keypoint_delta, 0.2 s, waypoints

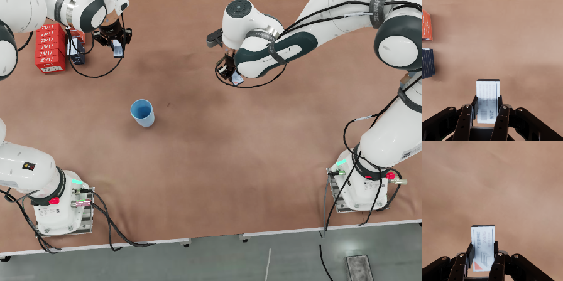R 73 1072 644, 1 100 2, 84 -2 54, 35. L -365 1066 765, -3 100 0, 99 3 11, 35. Camera 1184, -1 94 34, 100 1 0

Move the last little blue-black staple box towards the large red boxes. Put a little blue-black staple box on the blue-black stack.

R455519514527499517470501476 L463491505473498494542502502
